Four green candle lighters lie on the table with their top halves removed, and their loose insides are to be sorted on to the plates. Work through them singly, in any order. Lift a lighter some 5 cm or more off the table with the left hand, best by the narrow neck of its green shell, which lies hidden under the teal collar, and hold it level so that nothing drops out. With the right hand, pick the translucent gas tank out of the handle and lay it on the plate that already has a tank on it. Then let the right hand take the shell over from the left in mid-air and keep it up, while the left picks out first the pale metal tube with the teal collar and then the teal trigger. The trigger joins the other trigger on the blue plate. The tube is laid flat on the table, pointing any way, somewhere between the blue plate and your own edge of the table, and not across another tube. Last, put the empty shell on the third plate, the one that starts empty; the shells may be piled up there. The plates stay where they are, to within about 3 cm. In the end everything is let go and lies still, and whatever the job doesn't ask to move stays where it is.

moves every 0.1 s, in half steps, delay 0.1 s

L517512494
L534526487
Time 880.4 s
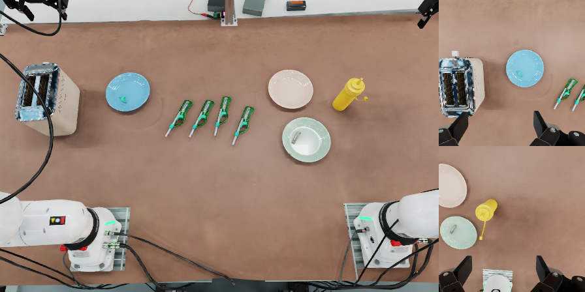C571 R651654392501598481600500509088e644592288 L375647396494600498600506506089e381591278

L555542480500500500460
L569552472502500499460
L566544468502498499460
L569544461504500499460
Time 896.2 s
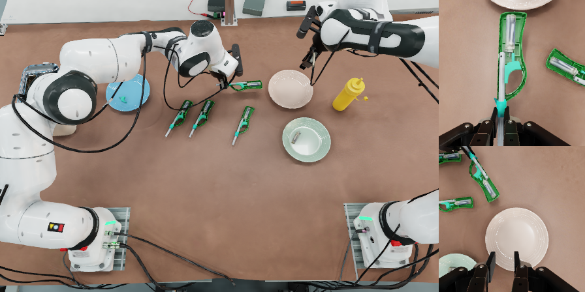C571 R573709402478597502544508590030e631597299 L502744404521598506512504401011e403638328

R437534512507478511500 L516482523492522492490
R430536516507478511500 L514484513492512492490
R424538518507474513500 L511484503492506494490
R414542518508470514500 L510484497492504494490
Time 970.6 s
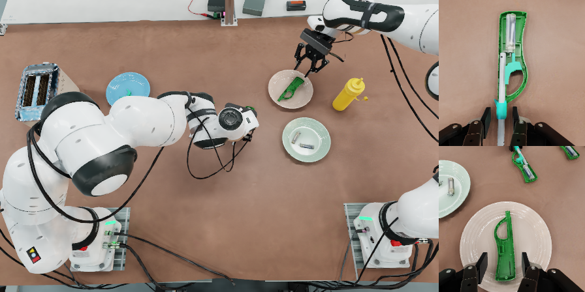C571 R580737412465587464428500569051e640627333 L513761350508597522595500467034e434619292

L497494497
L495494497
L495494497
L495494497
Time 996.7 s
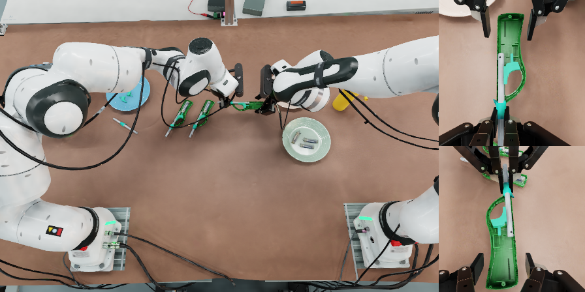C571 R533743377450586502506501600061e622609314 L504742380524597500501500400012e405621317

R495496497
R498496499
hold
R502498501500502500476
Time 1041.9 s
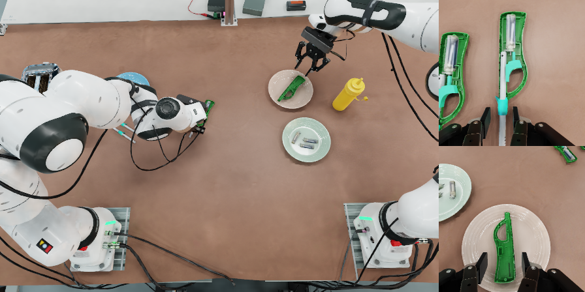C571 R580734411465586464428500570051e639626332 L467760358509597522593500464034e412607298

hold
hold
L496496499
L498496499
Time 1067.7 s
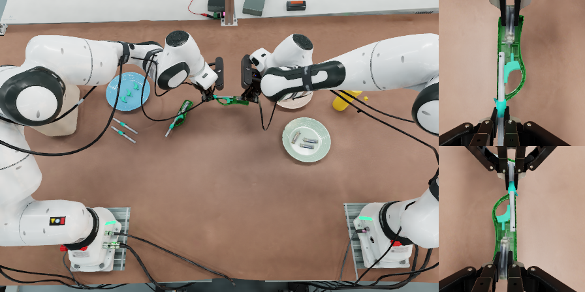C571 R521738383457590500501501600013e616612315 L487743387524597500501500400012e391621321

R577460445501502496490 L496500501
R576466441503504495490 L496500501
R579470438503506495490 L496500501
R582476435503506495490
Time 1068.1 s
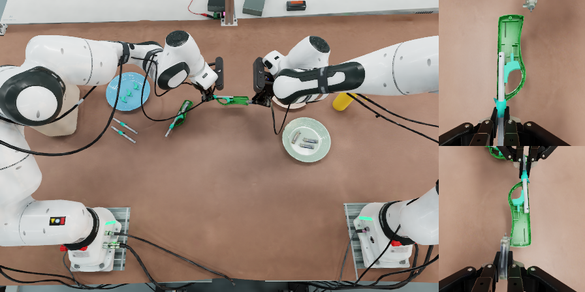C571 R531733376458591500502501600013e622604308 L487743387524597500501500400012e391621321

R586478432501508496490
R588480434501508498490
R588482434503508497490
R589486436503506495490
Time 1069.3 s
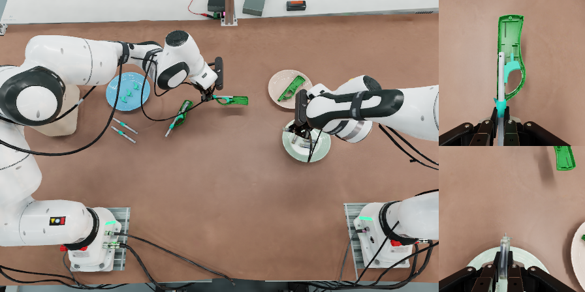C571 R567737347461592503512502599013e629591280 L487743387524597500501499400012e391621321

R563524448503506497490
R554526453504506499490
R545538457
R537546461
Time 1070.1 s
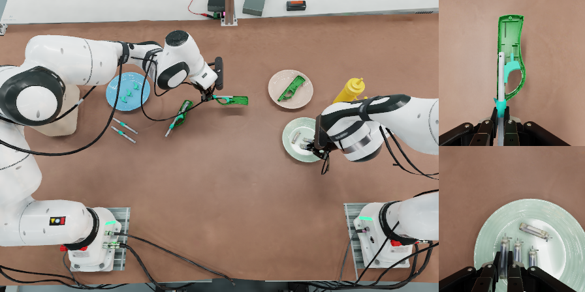C571 R585749332464593507516499599013e629591280 L487743387524597500501499400012e391621321

R482550509
R476536519
R474522521
R475510523499502502514
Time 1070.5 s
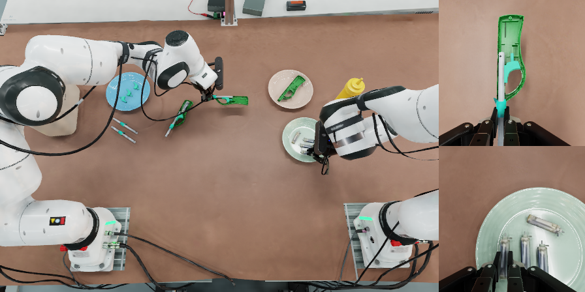C571 R586756330464593506515500599013e628593289 L487743387524597500501499400012e391621321

R476502521501502502508
R480500518501502502508
R481498515
R483500515
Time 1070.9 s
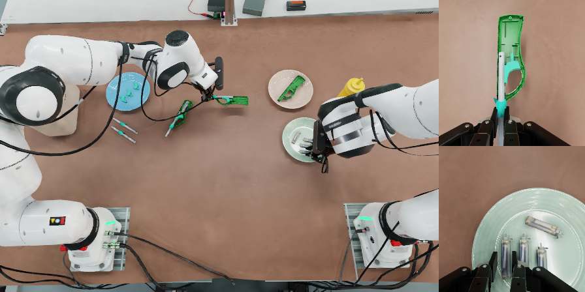C571 R585756331464593506515500599022e628594292 L487743387524597500501499400012e391621321

R488500511
R493502506
hold
hold
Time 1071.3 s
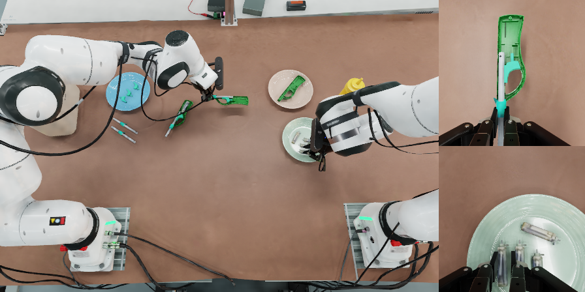C571 R583756333463593506516500599021e627595293 L487743387524597500501499400012e391621321

hold
hold
hold
R499478502
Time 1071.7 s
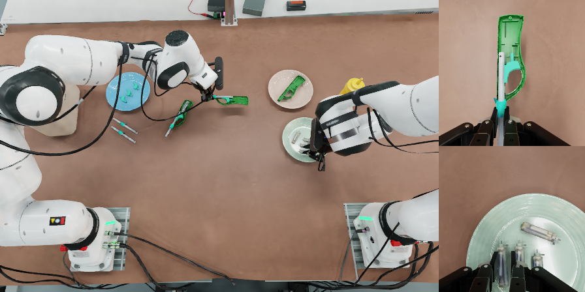C571 R583756333463593506517500599021e627595293 L487743387524597500501499400012e391621321

R493458506
R476432521500498500540
R465410532502496501540
R456408538503496505540
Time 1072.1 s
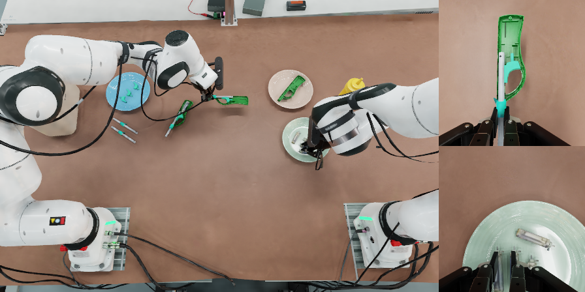C571 R580753337463593505517502598027e627594291 L487743387524597500501499400012e391621321

R457414540504494507528
R461430541504494507516
R456444547502494506500
R448454555500494508500
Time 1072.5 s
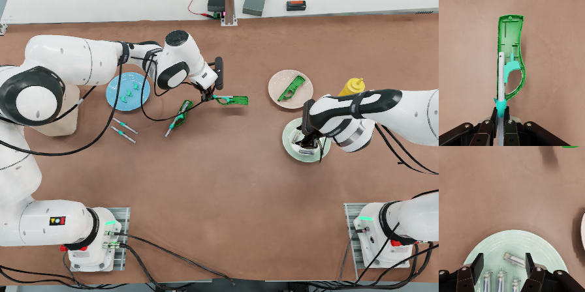C571 R571742344461592507516499599061e629591282 L487743387524597500501499400012e391621321

R441460561498494509500
R439468566498494509500
R437476566496494507500
R433484567496492507500
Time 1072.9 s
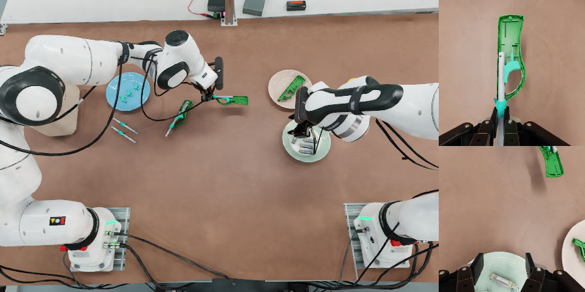C571 R562735352458590508514498599062e629591283 L487743387524597500501499400012e391621321

R430490566496492507500
R427492569496494509500
R426494567496494509500
R422496566496492509500
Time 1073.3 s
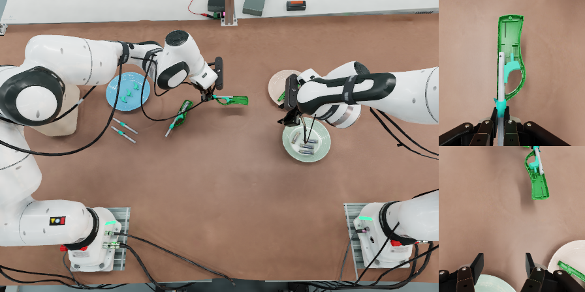C571 R553732362455589507512498599062e628594291 L487743387524597500501499400012e391621321

R420496564496492507500
R419498562496492507500
R417500561496492507500
R422504558496492507500
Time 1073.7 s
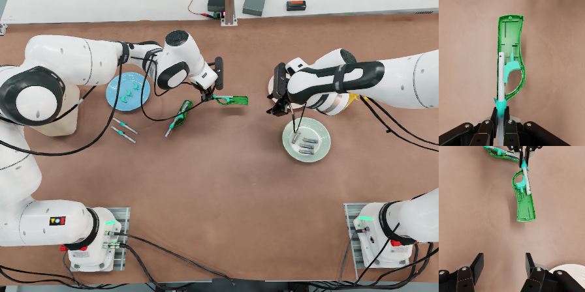C571 R542731372451587506510499599062e626598300 L487743387524597500501499400012e391621321

R430506549498494507500
R441506542497494505500
R460504527497494503500
R466504519497494503500
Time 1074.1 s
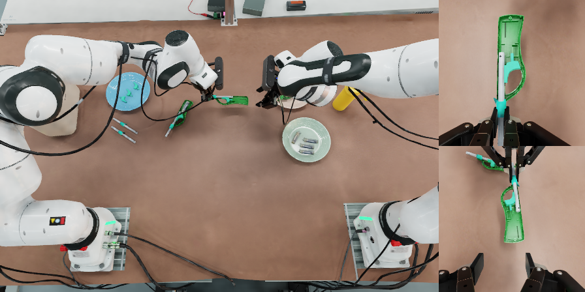C571 R532732380448585505509499600062e623604307 L487743387524597500501499400012e391621321

R471504514496494501500
R472504511
R473506509
R475506508498496501500
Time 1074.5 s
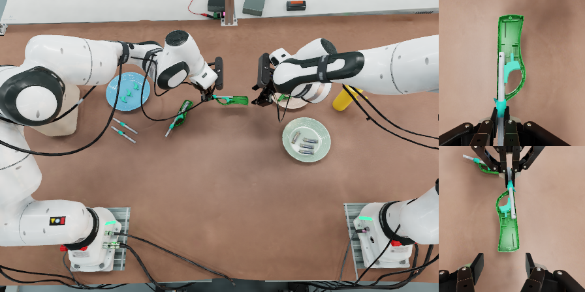C571 R528733382448585505508500600062e622606310 L487743387524597500501499400012e391621321

R477506506
R479504507499494502500
R480504509
R486502508
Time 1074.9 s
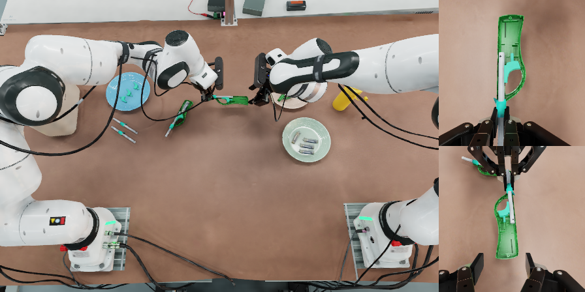C571 R526734383447585504508500600062e620608312 L487743387524597500501499400012e391621321

R489500505
R492498502
R494496500
R494494500
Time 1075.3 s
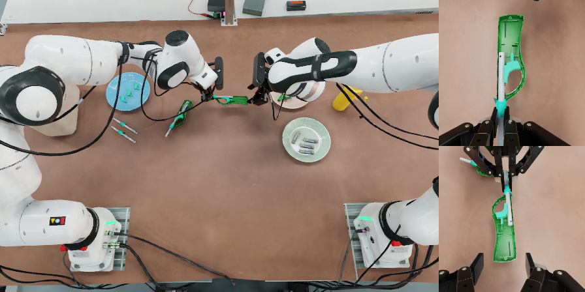C571 R525735384446584504508500600062e620609313 L487743387524597500501499400012e391621321

R495496497
R497496497
hold
hold
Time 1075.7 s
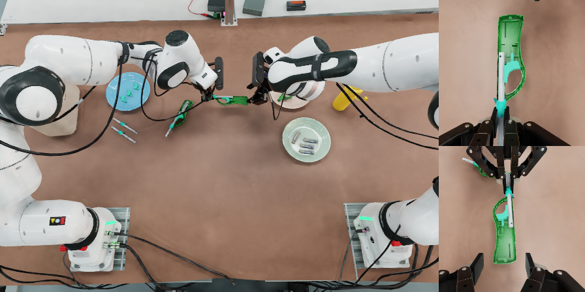C571 R524734384446584503506500600062e620609313 L487743387524597500501499400012e391621321

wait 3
R488516501
R478530502501502502500
R469536502
R466540503501504504500
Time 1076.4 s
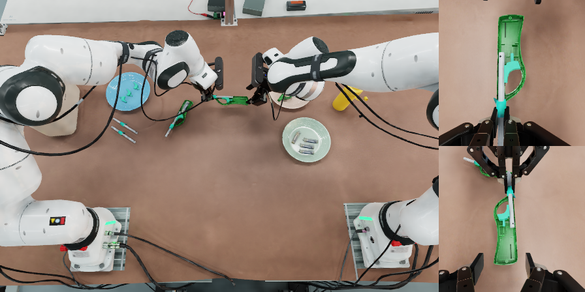C571 R523735383446584502505501600062e619610314 L487743387524597500501499400012e391621321

R466536505
R470530506
R475524507
R479516507
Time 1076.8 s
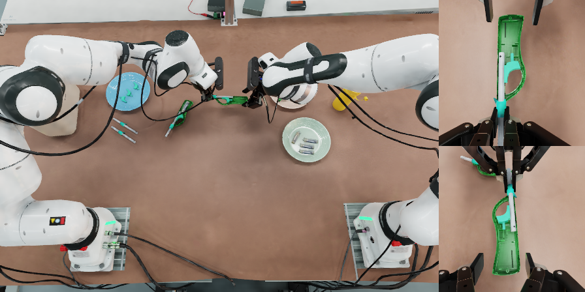C571 R519741383445584501506502600062e618614318 L487743387524597500501499400012e391621321

R481514507
R483514506
R483516505
R485514504
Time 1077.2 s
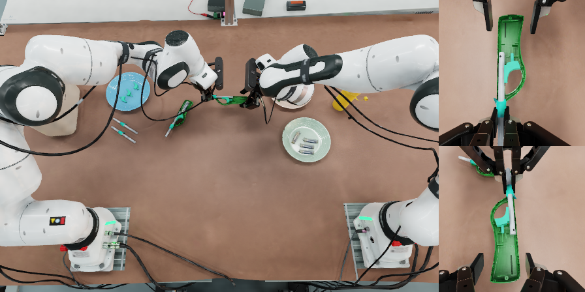C571 R517743384445583501506502600062e616616319 L487743387524597500501499400012e391621321

R489512505
R491508504
R495504505
R495502505
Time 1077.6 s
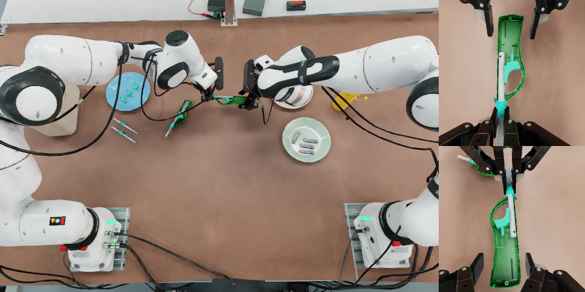C571 R516744383445583501506502600062e616618320 L487743387524597500501499400012e391621321

R497502505
R497502503
R499504502
hold
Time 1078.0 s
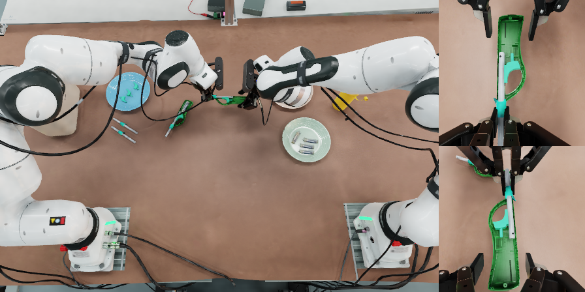C571 R516744384445583503506501600062e615618320 L487743387524597500501499400012e391621321

R502502501500500500476
R502500501500500500476
R501498502500500500476
R500498500501500502491
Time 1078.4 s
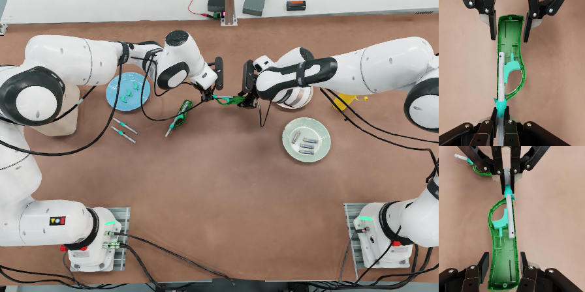C571 R516745384445584503507500600043e615618320 L487743387524597500501499400012e391621321

hold
hold
hold
hold
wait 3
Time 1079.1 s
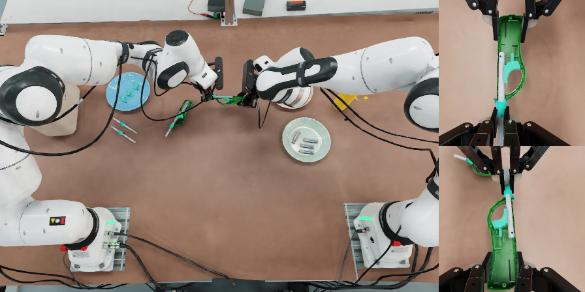C571 R516745384445583504507500600038e615618320 L487742387524597500501499400012e391621321

R501500498500498500462
R501500498500498500462
R501500498500498500462
hold
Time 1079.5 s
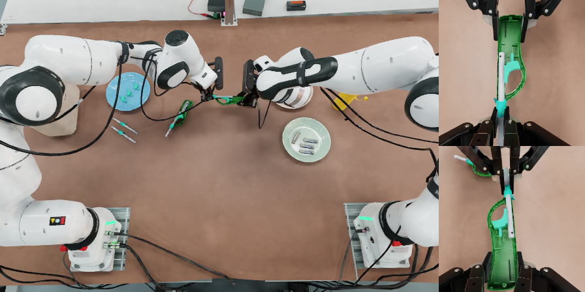C571 R516745384445583504507500600038e615618320 L486742387524597500501499400012e391621321

hold
hold
hold
hold
hold
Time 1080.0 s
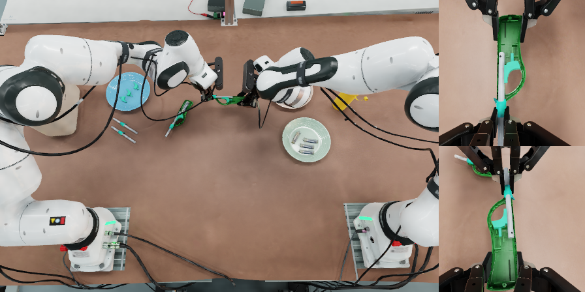C571 R516745384445583504507500600038e615618320 L486743387524597500501499400012e391621321

hold
hold
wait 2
L502500501500500500518
L501500502500500500518
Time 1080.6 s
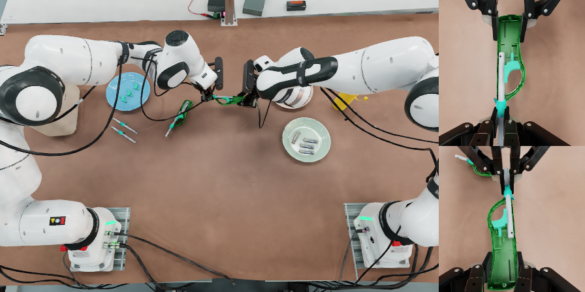C571 R516745384445583504506500600038e615618320 L487743387524597500501499400012e391621321

L501500502500500500518
L501500502500500500512
hold
hold
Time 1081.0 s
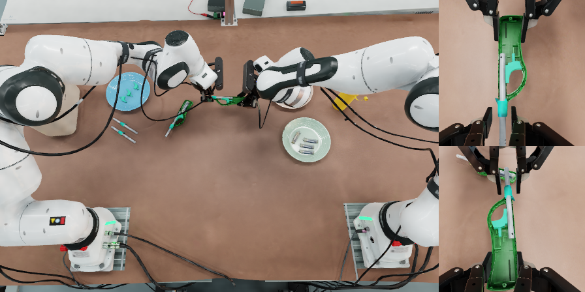C571 R516745384445583503506500600038e615618320 L487743387524597500501499400030e391621321

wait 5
L494498502501498502500
L488496501502498506500
L482494501500496508500
L479494499500496508500
L473494501501496510500
L471494499501496512500
L470496497501496512500
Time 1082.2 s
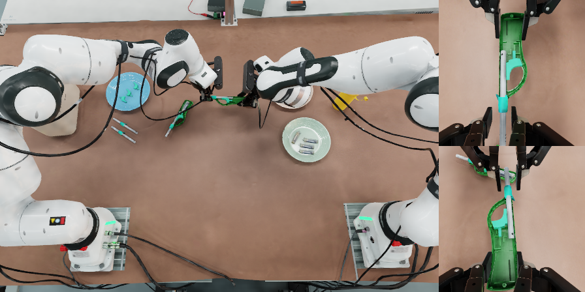C571 R516745384445583503506500600038e615618320 L485742387522598500502499400030e391620320

L477498498501496510500
L483498496502498508500
L486500495502498506500
L486502495502498506500
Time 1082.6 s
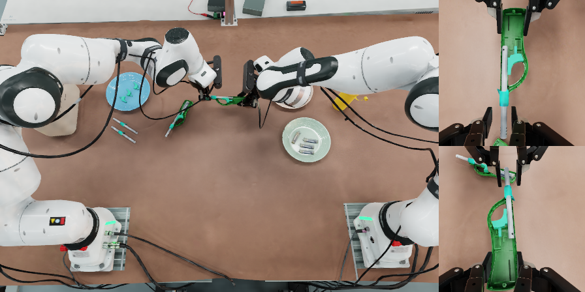C571 R516745384445583503506500600038e615618320 L484741387520598500503499400030e391619319

L486504495502498506500
L487504497502498506500
L489502497
L491500498
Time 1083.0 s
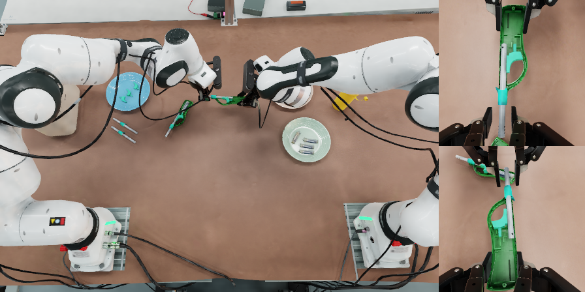C571 R516744384445583503506500600038e615618320 L483741387519598500504499400030e392619319

L496498499
hold
hold
hold
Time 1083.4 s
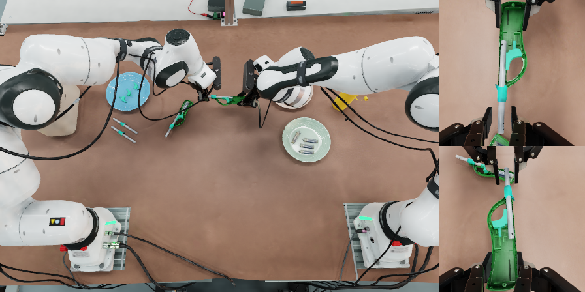C571 R516744384445583503506500600038e615618320 L482741386517598501504500400030e392618318

hold
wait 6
L502502501499500498479
L502502501499500498479
L502502501499500498479
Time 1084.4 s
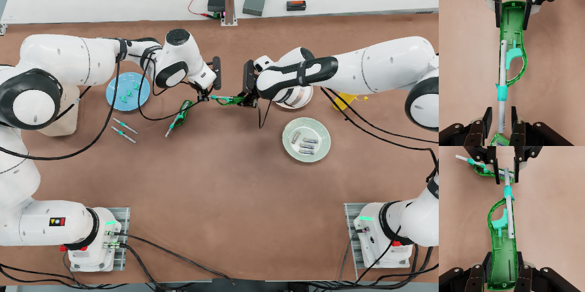C571 R516745384445583503506500600038e615618320 L482741386517599501504500400023e392618318

L502502501499500498493
hold
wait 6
L502502501500500500491
L501500502500500500491
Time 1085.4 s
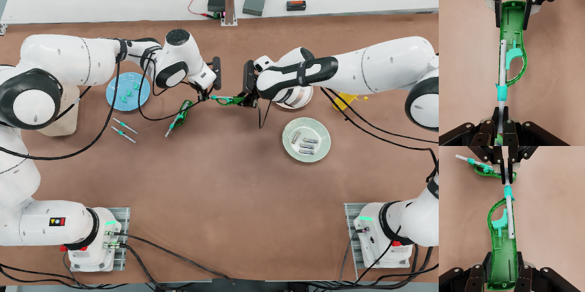C571 R516745384445583503506500600038e615618320 L482741386517598501504500400009e392618318

L501500502500500500491
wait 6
L496490501
L494482502
L478470495
L463458491
L435450480
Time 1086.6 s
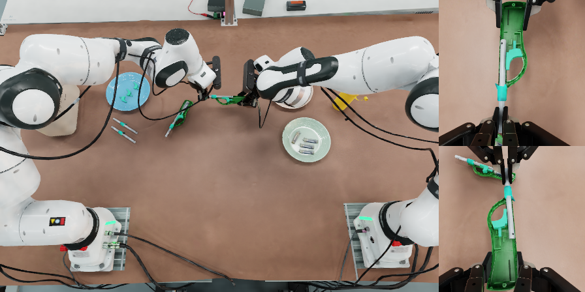C571 R516744384445583504506500600038e615618320 L482740387518598501504500400008e391617318

R499504496 L410446465
R501504498 L417454458
L412462447
R502502501 L410468441499504504492
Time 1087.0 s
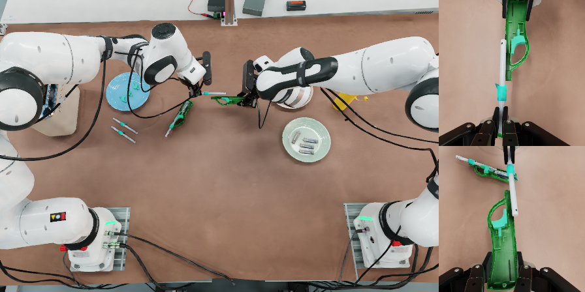C571 R515744384445583504506500600038e615618320 L473735387519598501505500400008e385613315

L407472437499506502492
L398476436501510502492
L393480437501514502492
L388484436502518501492
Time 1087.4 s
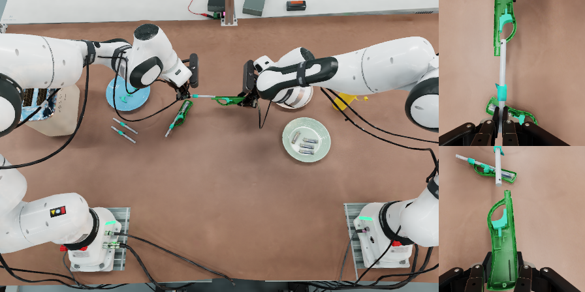C571 R516744384445583503506500600038e615618320 L462732382520598499502499400008e380607308

L416488446502514501492
L416492446502514501492
L415496444501514504492
L406496440501518502492
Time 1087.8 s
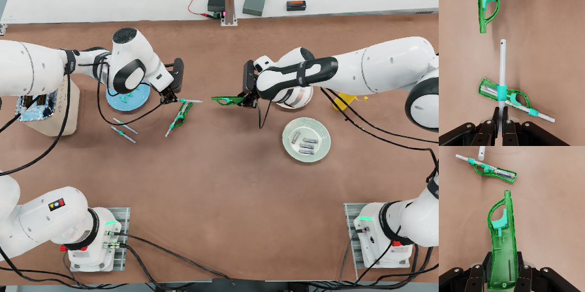C571 R516744384445583503506500600038e615618320 L449731376522597497493499400008e374601300

L421498450501512504492
L415500450503512505492
L412504448503514505492
L404506442503518505492
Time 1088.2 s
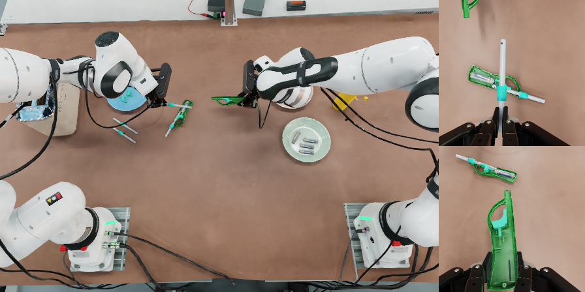C571 R516744384445583503506500600038e615618320 L440731372524597495487498401008e372598294

L418508453502514508492
L411514453502512508492
L410518449502514508492
L403520445502516506492
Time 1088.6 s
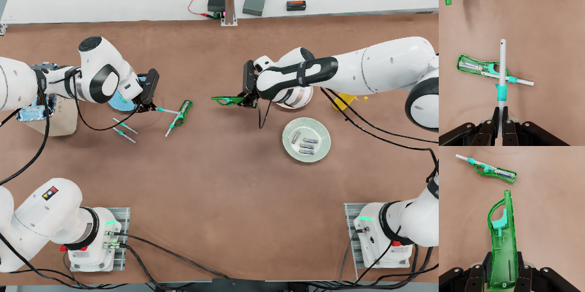C571 R516744384445583503506500600038e615618320 L430731367525597494480499402008e371595287

L418518453502512508492
L411524451501512510492
L410530449501514510492
L400534443500518508492e542486462
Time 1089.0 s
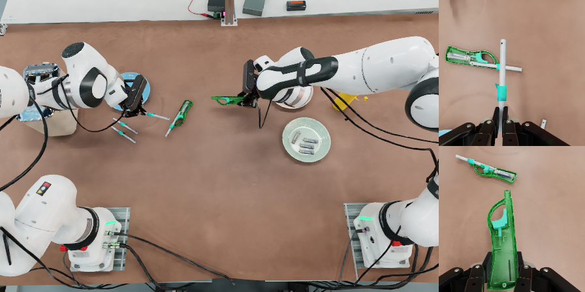C571 R516744384445583503506500600038e615618320 L419732363528596494472502404008e373593281

L415532452499514511492e534490472
L415538450496512509492
L418542449495514505492
L411546445495518503492
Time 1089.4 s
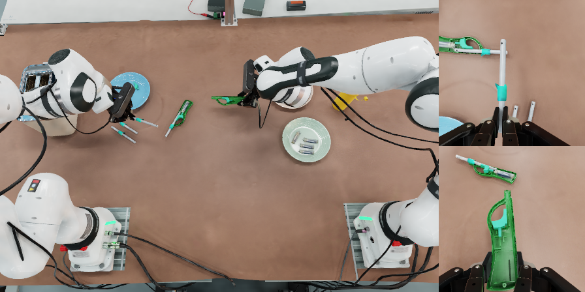C571 R516744384445583503506500600038e615618320 L408734359526596493467502406008e373591277

L428540453497516505492
L428544453497516503492
L430550452496518501492
L427556449498520501492
